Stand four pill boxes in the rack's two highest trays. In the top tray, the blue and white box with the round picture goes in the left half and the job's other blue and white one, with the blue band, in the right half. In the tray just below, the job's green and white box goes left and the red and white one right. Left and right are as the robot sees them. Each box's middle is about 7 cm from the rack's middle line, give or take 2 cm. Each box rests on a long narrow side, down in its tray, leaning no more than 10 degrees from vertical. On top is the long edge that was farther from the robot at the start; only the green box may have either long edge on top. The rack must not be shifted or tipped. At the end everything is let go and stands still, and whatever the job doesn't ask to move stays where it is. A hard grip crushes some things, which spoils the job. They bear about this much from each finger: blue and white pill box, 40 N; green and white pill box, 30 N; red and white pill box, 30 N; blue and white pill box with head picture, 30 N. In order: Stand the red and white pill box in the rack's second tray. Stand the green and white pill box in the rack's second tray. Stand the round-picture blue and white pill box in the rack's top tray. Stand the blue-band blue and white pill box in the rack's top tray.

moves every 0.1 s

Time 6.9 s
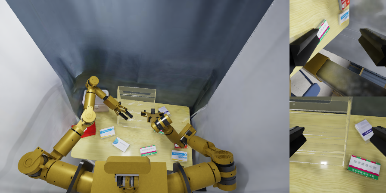C559 R514806395498578563600499504092e562781330 L474806380572554457553417485060e411752354

R513533468492471476500e525501514 L507501493501502495490
R518532468492471476500e526498516 L502500498501500498490
R526530471492472476500 L501499500500500500490
R529530469490472475500 L501499501500501500493e493506500
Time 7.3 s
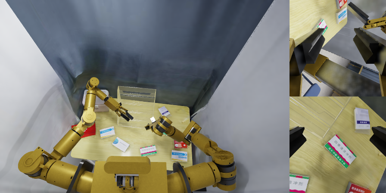C559 R522820380502586552582468548092e571781334 L476805379574552456551415485046e411753354

R534530470488472475500 Le492509500
R537529470488473475500 L496504501
R541529471486476475500 L500500500
R543530472483477474500e513491512
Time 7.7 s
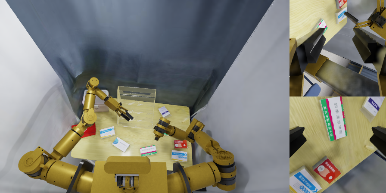C559 R538834367518591537540459582092e578780338 L475806379573552456551415484044e409755354

R547530473481479474500e511490512
R550528476480481474500
R550528476478483475500
R549527475478485476500 Le497506498
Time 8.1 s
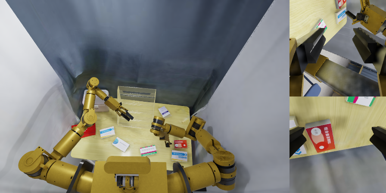C559 R556845357542589519505477597092e581778341 L475805379573552456550415484044e409755354

R536519481484491483500 Le497506498
R522511487490494489500 L498503500
R509505493495497495500
R501501497e499496503
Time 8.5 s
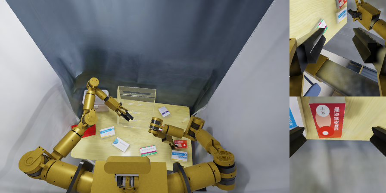C559 R568851352556582510493493600092e581778340 L475806379573552456551415484044e408756354

R498499498e499496503
R499498500
R499499499
R499499499
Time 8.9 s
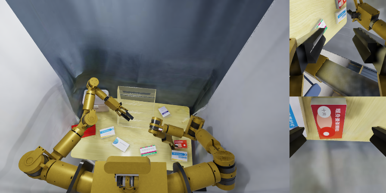C559 R568851352556582510492494600092e581777341 L475806379573552456550415484044e408756354

hold
hold
R504502499499500499495
R509503498499500498495
R521507497499501496490
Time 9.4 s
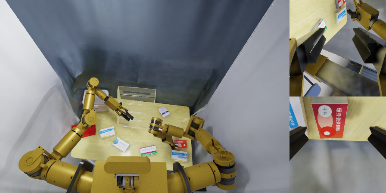C559 R570852351557582509493494600087e582778341 L475806379573552456550415484044e408756354

R530512496498502494491
R535515495497503494494
R535516495497503494500e518502501
R528518496498502495500e513502500
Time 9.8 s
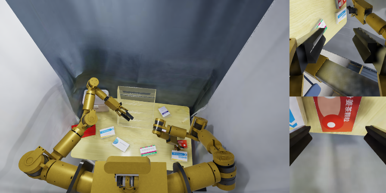C559 R583858349564577504495499600079e588780340 L475806379573552456550415484044e408756354

R520519498498501496500
R512519499
R507519499
R504513499500500500495
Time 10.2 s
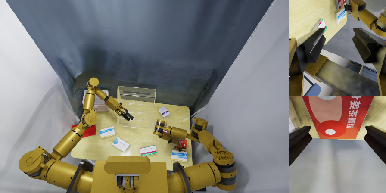C559 R587866349566575502497500600078e590781339 L475806379573552456550415484044e408756354

R503508499500500500495
R502504499500500500490
R501501499500500500490
R500500500500500500490
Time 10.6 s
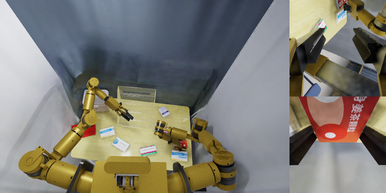C559 R588867349566576502496500600065e590782338 L475806379573552456550415484044e408756354

R500500500500500500490
R500500500500500500490
R501500500500500500490
R500500500500500500490
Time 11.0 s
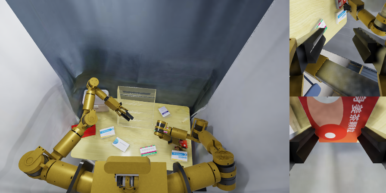C559 R588867349566575502496500600059e590782338 L475806379573552456550415484044e408756354

R500500500500500500495
R500494500500500500495
R500489500500500500495
R494479502500500501505
